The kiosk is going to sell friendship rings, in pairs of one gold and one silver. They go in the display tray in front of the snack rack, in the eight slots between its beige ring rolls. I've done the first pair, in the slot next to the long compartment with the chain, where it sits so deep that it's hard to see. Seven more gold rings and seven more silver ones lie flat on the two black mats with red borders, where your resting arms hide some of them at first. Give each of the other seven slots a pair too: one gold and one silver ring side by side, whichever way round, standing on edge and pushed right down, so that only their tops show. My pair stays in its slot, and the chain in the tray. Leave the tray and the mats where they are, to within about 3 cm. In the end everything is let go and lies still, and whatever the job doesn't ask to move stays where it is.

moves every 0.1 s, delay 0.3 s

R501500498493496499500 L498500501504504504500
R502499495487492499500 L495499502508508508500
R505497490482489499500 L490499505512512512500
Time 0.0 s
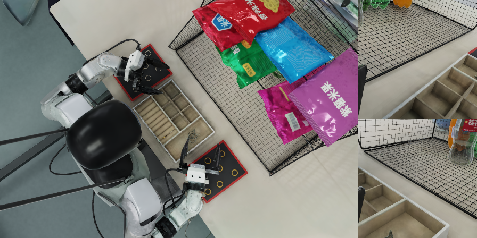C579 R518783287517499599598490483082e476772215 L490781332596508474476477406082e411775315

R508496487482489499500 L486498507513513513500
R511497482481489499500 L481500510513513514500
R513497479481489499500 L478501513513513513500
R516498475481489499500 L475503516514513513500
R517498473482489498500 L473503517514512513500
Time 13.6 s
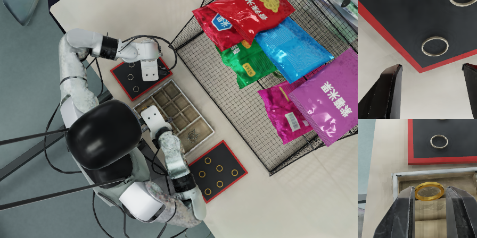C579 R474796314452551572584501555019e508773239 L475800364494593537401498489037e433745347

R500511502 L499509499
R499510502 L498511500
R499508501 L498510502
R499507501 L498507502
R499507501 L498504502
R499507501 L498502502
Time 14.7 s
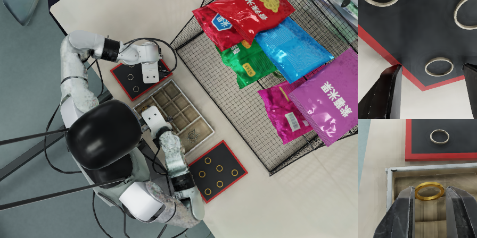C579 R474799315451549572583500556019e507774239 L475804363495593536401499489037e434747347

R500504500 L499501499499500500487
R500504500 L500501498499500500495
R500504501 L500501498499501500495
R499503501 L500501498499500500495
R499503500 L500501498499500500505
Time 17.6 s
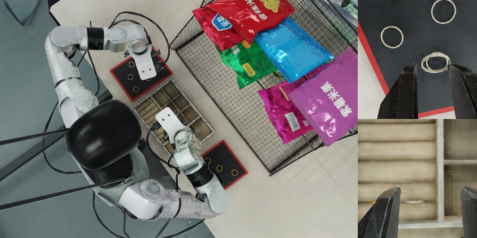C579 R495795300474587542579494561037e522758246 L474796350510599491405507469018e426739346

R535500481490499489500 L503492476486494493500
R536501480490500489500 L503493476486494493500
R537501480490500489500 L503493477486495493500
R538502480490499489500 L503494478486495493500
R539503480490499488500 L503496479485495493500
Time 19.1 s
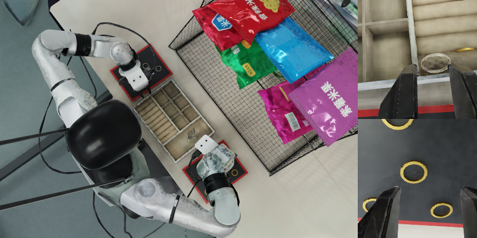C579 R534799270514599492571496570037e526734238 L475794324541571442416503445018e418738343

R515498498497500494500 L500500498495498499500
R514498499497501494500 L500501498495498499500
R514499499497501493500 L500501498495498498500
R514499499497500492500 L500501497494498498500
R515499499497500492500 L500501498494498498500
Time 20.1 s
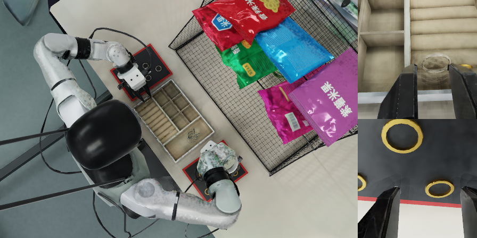C579 R541803265528594478569497573037e527735242 L475796321549558435420501440018e417743343

R507496504502501497500
R506496504
R504497503
R502498502
hold
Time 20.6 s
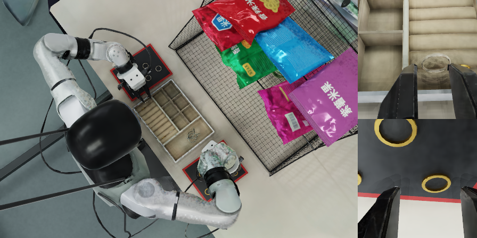C579 R542802265529593477569496572037e527735242 L475796321549558435420500440018e417743343

hold
hold
R500504500 L500504498
R499507500 L500508496
R499508499 L500512497
R499507499 L499513498
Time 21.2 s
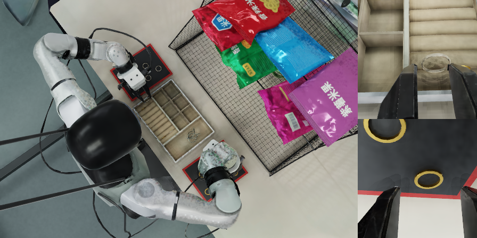C579 R543801266530593478569494572037e527735242 L475796321549558435420500440018e417743343

R499505499 L498512500
R499504500 L498510499
R499504499 L499509499
R499503499 L500506498
R499503499 L500505497
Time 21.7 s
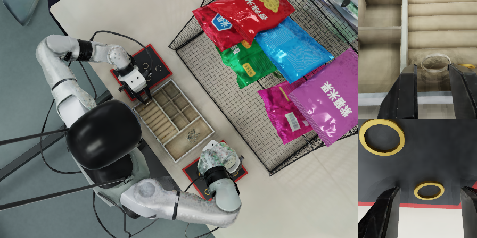C579 R543804266530593478569494572037e527737243 L476799320549557435420499439018e418745343

R498503499 L500505497
R498503499 L500505497
R498503498499499501476 L500505497
R498503498499499501476 L500505496
R498502499500499501487 L499505496
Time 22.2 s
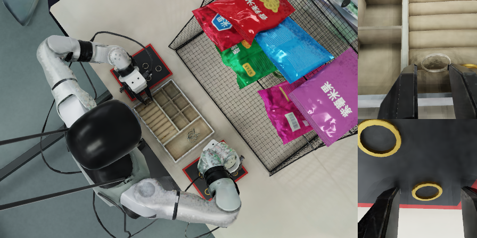C579 R543804266531593478570493571037e527737243 L476800320550557435420500440018e418746343

R498502499500499501495 L499505496
R499502499500499501495 L499504497
R499501499500500501495 L500502497
R499502499500500501505 L500502497
R498502499 L499502497
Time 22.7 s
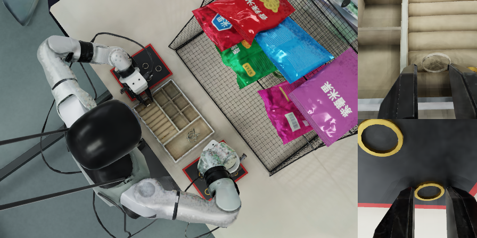C579 R543804266531593478570494571019e527737243 L476800319550557435421500439018e419747343

R498502499 L499502498
R498502499 L499502498
R498502499 L499502498
R498502499 L499502498
R498502499 L499502498
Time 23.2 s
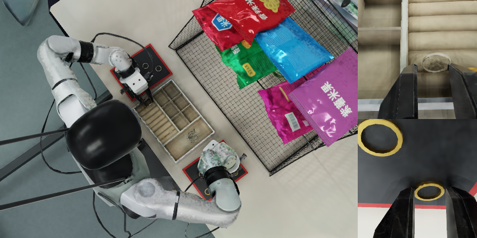C579 R543804266531593478570494571019e527737243 L477800319550557435421500439018e419747343

R498502499 L499502498
R498498499 L499502498500500501514
R498495499 L499502498500500501506
R496493500504500505500 L499499499503501503500
R495491501509501509500 L499496500507501505500
R488489506514502514500 L499492501512502508500
R481489511517502517500 L500490502514502509500
R473487517519501518500 L501485504517502511500
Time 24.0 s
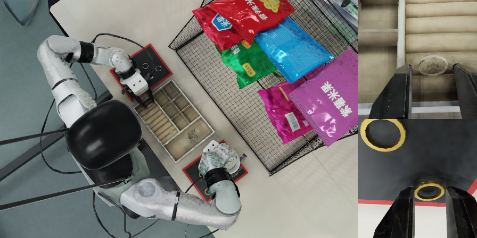C579 R543803265528594481570494571019e527735241 L477800318548560436420500440025e419746343

R468485521519501517500 L501481507519502512500
R463486524518501516500 L502477511519502512510
R461487524517501516500 L501475514517501513510
R469490517512501512500 L500481512513500510506
R469491517512501511500 L501484518512500509500
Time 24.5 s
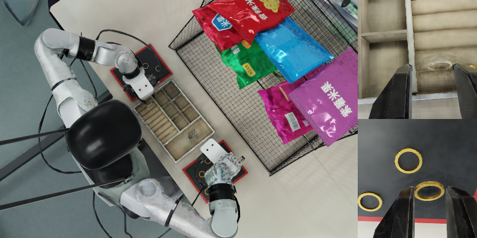C579 R534798270505600505574493567019e524732231 L477794321536580452417503444026e420737344

R466492519512502512500 L503485523512501509500
R467492517511502512500 L506484527513501508500
R466493518512502512500 L507493533515500508500
R463494520513501512500 L507501537515500509500
R465495518512501511500 L507504536514500508500
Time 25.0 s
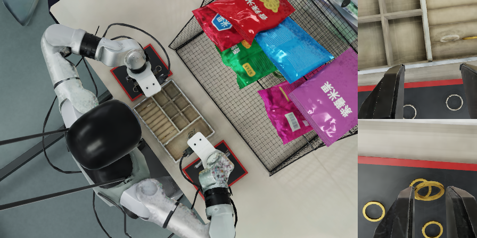C579 R521795278488596524577493564019e523731228 L478785327521593468415502448034e425734346

R464495519512501512500 L506511535516500508500
R462497519513501514500 L506517534517501509500
R468498516511501512500 L506515528515500507500
R472498514512501511500 L505516524515500507500
R475499513512501511500 L504516520515501507500
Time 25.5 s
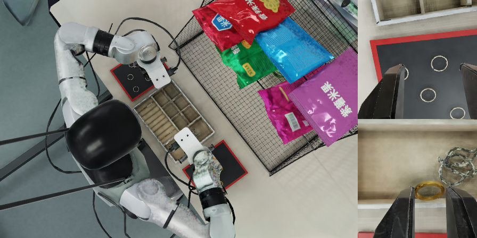C579 R506794286474587542579494561019e523734228 L481787339507599488413500451034e433736348

R476500512511500511500 L504515518514501506500
R484500509508500507500 L503508515511500503500
R488501506507500507500 L504506512511500503500
R488502505507500508500 L505506509511501504500
R488502505508500508500 L505506509511500504500
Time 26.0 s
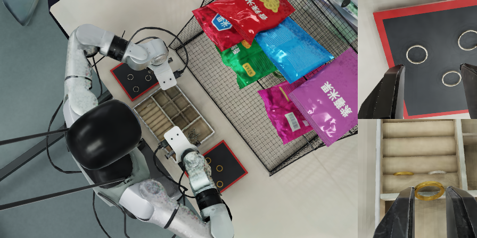C579 R495795292462574556581497558019e522741228 L482796346495600506412499453034e442740348

R489500505507500507500 L504504509510500503500
R491500504506500506500 L504503509509500502500e514495498
R491501503508500508500 L504503508511501504500e518494496
R491502502510501510500 L502505506513501506500
R492501502510500509500 L501505505511500506500
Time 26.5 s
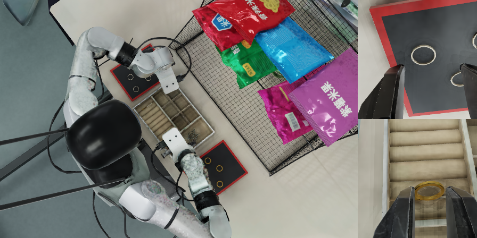C579 R492796294457565563582499557019e521745227 L482800348488598518411498454034e447742347

R494498502506499505500 L502499507509499502500
R496497500502499502500 L503496507505499500500
R496497499 L504495505503500498500
R495498499e497503497 L506495504
R496498498e497503497 L506495504
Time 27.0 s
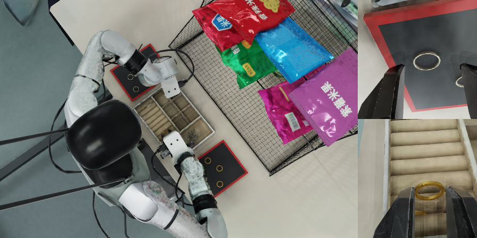C579 R490798296453552571583500555019e519750225 L482803349481593531411496455034e454742345

R497497500 L504496503
R499497500 L503498502
R499500499 L502499501
hold
hold
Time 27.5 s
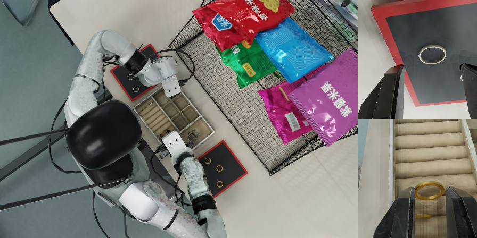C579 R489797296452552571583501556019e519750225 L483802350482593533410498456034e455741345

hold
hold
R499504500 L500502500
R499508500 L500505501
R499510500 L499506501
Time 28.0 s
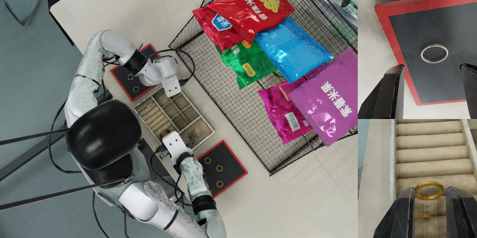C579 R489797296452552571583501556019e519750225 L483801350482593533410499456034e455741345

R499509499 L499508499
R499507500 L499508499
R499506500 L499507499
R499506501 L499505499
R499506500 L500503498
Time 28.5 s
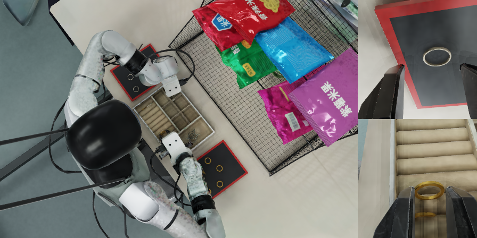C579 R488799296452551571583501556019e518752225 L483803351482593533411499455034e455742345

R499506500 L500503498
R500503500 L499503499
R499503501 L499502499
R499502501 L499501499499500501479e503497499
R498501501 L499501499499500501479
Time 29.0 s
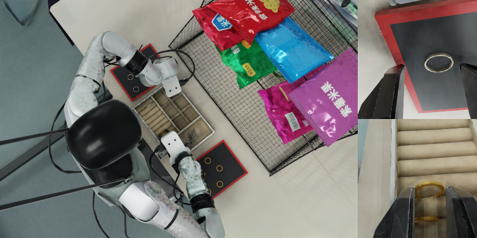C579 R488800296451551571583501556019e518753226 L483804351482593534411499455034e455743345

R498501501 L497502499499499501489
R498501501 L498502499500500501495
R498500501 L498501499500500501495
R498501501 L498501499500500501495
L498501499499500501505
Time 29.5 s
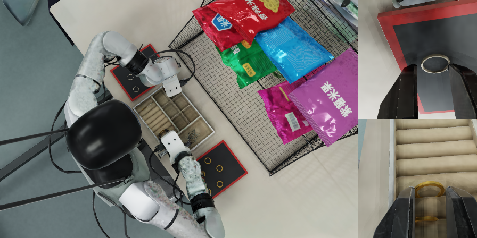C579 R488801297452552571583501556019e518753226 L484804351483593534410500456018e455742345

L498501499
L498501499
hold
hold
hold
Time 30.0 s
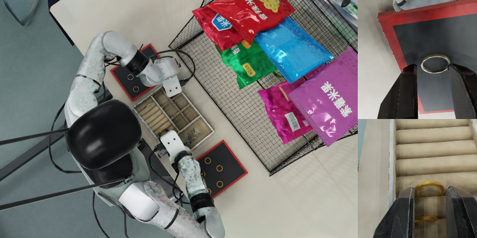C579 R488801297452552571583501556019e518754226 L484804351483593534410500456018e455742345

hold
hold
hold
hold
R499501500500500501514 L499497500
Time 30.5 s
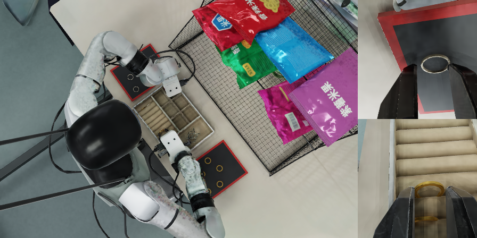C579 R488801297452552571583501556019e518754226 L484804351483593534410500456018e455742345

R499500500500500501506 L499494500
R499498499497499498500 L499493499497499498500
R499495498493498495500 L501492499494499495500
R502493497491499493500 L503490496489498491500
R504493496491500492500 L503490493485499489500
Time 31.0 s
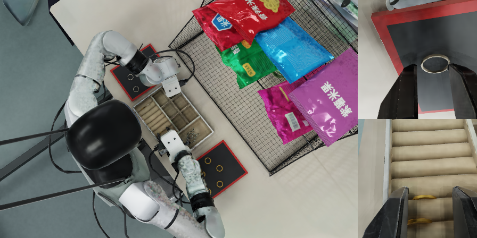C579 R488801298452551571583500556026e519753227 L483804350482593533410498456018e454742345

R511492494488500488500 L504487488482499486500
R515490492485499485500 L504485484480499485500
R522491487483499484513 L505484480480499484500
R526493483482500485513 L505484477480499484500
R532495480482500484507 L504484473480499484500
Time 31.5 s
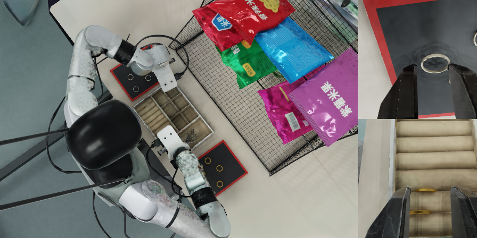C579 R488798296456565562581499559024e521749229 L481801349490598516412499452018e446740348

R535495478482499484500 L503484472480498484500
R538498477483500484500 L503486471480499485500
R540500477484500485500 L503487471481499485500
R530501484489500489500 L504490478487499488500
R500500500500500500500 L500500500500500500500
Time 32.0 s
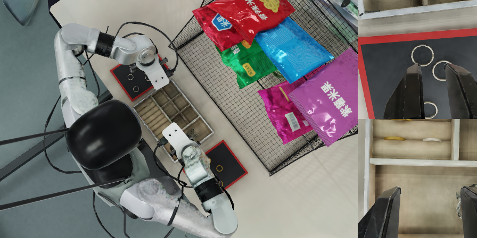C579 R500795289474588540578495563037e525739234 L479797340510598485415500447014e432737348

R500500500500500500500 L500500500500500500500
R502498502 L498500502
R508497502500500497500 L499498500
R507498502 L503497499
R506497503502501498500 L502497500
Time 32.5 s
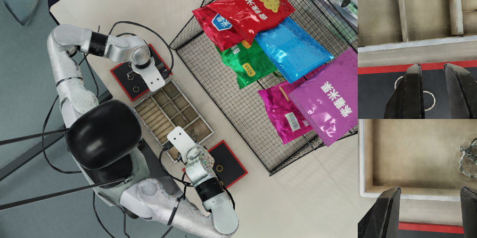C579 R506795282481595526576498565037e525736234 L478796333519594471416500446014e428737347

R506497504502501498500 L502497500
R506497504502501498500 L502497500
R504498504 L501498501
R503498503
R502499502
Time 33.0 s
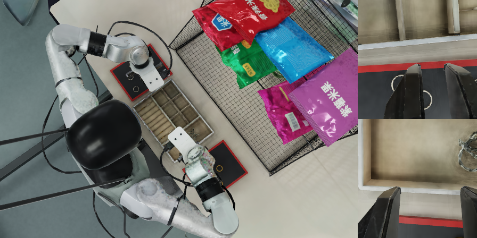C579 R507795282482595525576497565037e525735234 L478795333519593470416500446014e427737347

hold
hold
hold
hold
R504498498497500497500 L500499501504499503500
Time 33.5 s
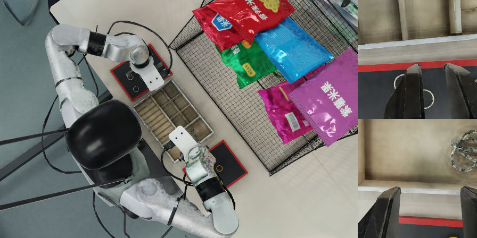C579 R507795283483595526576496565037e525735234 L479795333520593470416501446014e427736347

R508496496494500494500 L501497502508498506500
R514497490490499491500 L501498506513497511523
R518500485486499489500 L500501510517496515523
R526506480483499486500 L499507515519494516513
R531509478482499485500 L498511517520494516500
R532512477483500485500 L498513517519494515500
R528512480484500487500 L499511516518494513500
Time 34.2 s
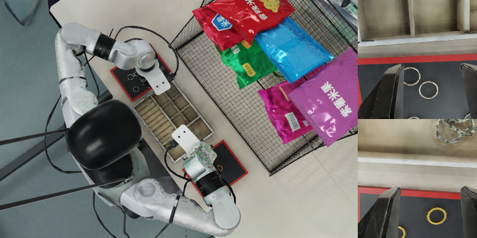C579 R512793281494598518575493566037e526733238 L480793334512598482417500444035e433737348

R522511483487499489500 L499509515515495511500
R519509487489499490500 L499507512513496510500
R515508489491500492500 L500506511512496508500
R512507491492500493500 L501505509511497507500
R510505492493500494500 L501503508510497505500
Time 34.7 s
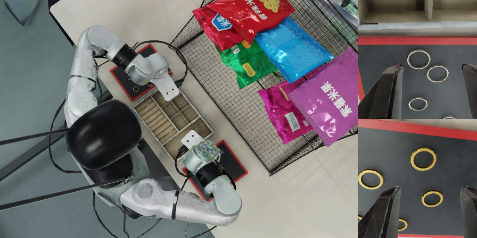C579 R525797273515599494571493570037e527731244 L480798338490599508421497439036e449739347

R509504494494499494500e500497512 L501502507509498504500
R507502496496500496500e500495509 L501500507507499502500
R504504494495501497500 L503500506507499503500
R503506493494500497500 L503500506508499504500
R505506494494500495500 L503501506509499505500
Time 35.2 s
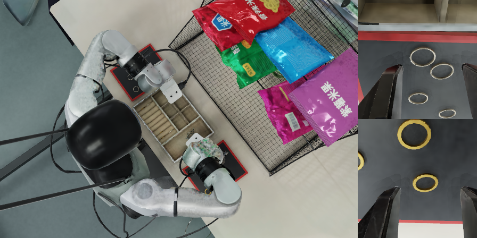C579 R530799271525596485570493571037e527732249 L480801340480596518424496435036e457740344

R504504494495500496500 L502500506507499503500
R503502496497500498500 L502499505505499501500
R502501497 L502498505504500500500
L503498504503501499500
L503498504
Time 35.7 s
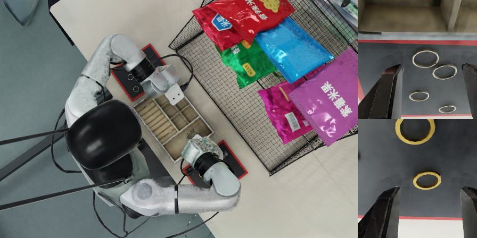C579 R531801269529593479570494571037e527733252 L480802340473593525425496434036e461741342

L504497504
L503498503
L501499502
hold
hold
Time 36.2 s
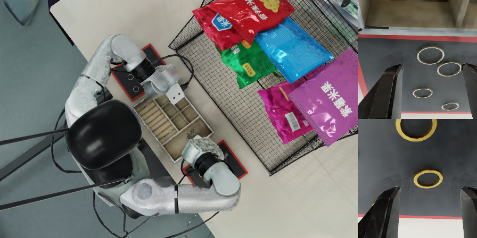C579 R532801269530593479569494572037e527733252 L480802341474593526425498434036e461741342

hold
R499502500 L500502500
R498505500 L500505501
R498506500 L500506501
R499506500 L500507500
R499506500 L500506500
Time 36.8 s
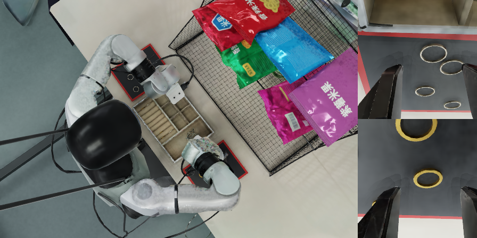C579 R532802269530593478569495572037e527733253 L481802341474593527425498434036e461741342

R499505500 L500506500
R500504501 L500504500
R500502501e500497504 L499503499
R499502500e500497504 L499502499
R497503498500500501476 L499502499500500500476
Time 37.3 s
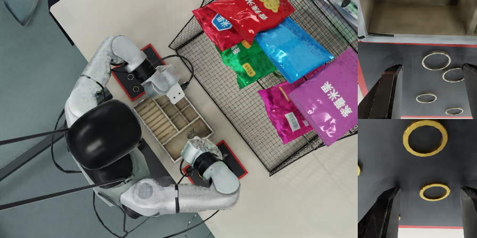C579 R531804269530593478569495572037e527735253 L481804342474593527425498434036e461742342

R497503497499500501476 L500502499500499500476
R499502500500500500487 L500502499500500500488
R500501500500499500495 L500502499
R499501501501499501495
R499501500501499501495
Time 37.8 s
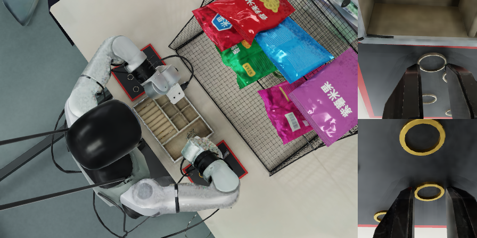C579 R531804269531592478570494571019e527735254 L480804342474592528425499433014e461743342

R500501500500500500505
hold
hold
R499501501
hold
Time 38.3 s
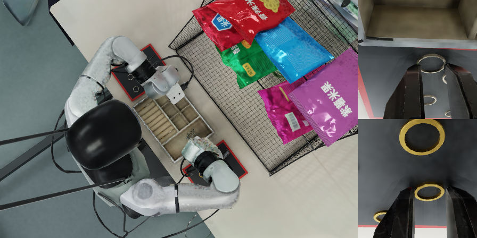C579 R531804269531593478570494572019e527734254 L480804342474592528425499433014e461743342

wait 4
R499498500 L500496500
R499494500 L500491500
R497492502505500505500 L499492499
R496492502510501509500 L498495500
R490491505514502514500 L497497500
R485490510517500515500 L498497500
R478487516518500516500 L498496500500498501523
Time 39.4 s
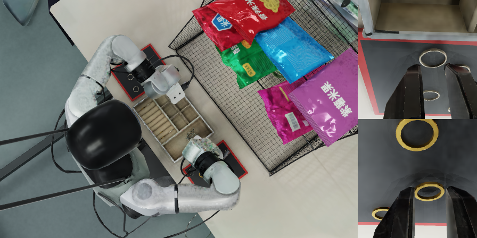C579 R531802269528594481570493571019e527732252 L481803342475593528424500435014e461742342

R473486521518500517500 L498496500500498501523
R467486525518500517500 L499496500500499501512
R464486525518501517500 L499496500
R474491518512501511500 L499497501
R474492519512502511500 L499498501
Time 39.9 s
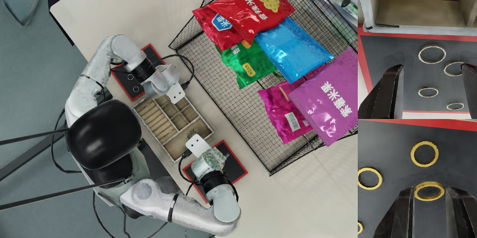C579 R524798273506600504574493567019e526727238 L481802342475593528425500434035e462741342

R470492521513502512500 L499497501
R472493519512501511500 L499497500
R472493520512502511500 L499498501
R469494522514502512500 L500498501
R472495519512502511500 L500498501e502493499
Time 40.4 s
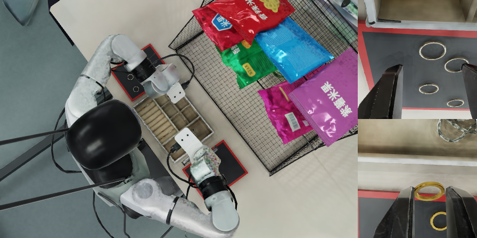C579 R512795281487596524576494565019e525728235 L481801342475593528425500434036e462740342

R471496521513502512500 L500499501e503493499
R469497522514502513500 L499501500
R474497518511502511500 L499502500
R479497516512502510500
R481499514511502510500 L500501500
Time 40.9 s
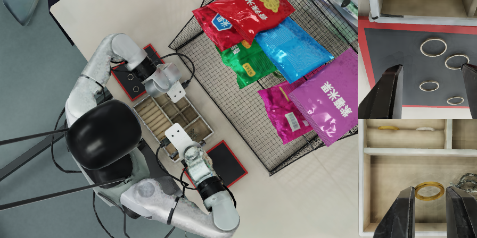C579 R502794288475589539578495562019e525731235 L481800342474593528425499434036e462739342

R483500514512502510500
R489499511508501506500
R491500509508501506500 L499501500
R492502508508501507500
R492502507508502508500 L500501500
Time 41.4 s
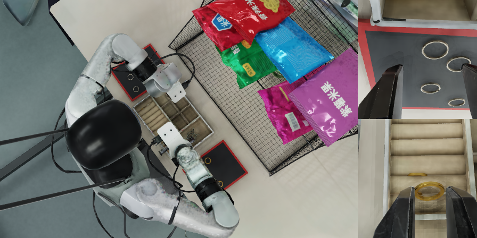C579 R491795295462574555581498559019e525738235 L481801342474593528425499434036e462739342

R493501507508501507500
R493500506507501506500
R494501505509501508500 L500501500
R493501505511501510500 Le503495499
R495500504509501508500 Le503494499
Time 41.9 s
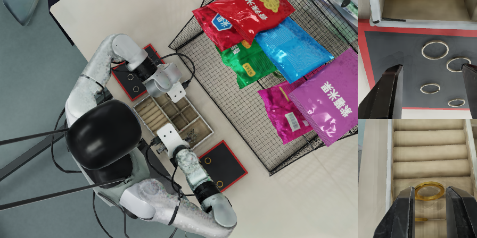C579 R488797297456564563582499558019e525743234 L481801342474592528425499434036e462739342

R497497504505501504500
R499497502502501502500
R498498501
R498498501
R498498501
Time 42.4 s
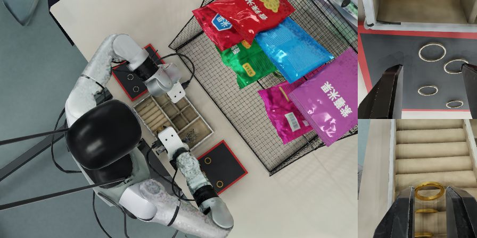C579 R486798299452553570582500557019e523747232 L481802342473592527425498434036e463738341

R498498501
R499499501
R499499501
hold
hold
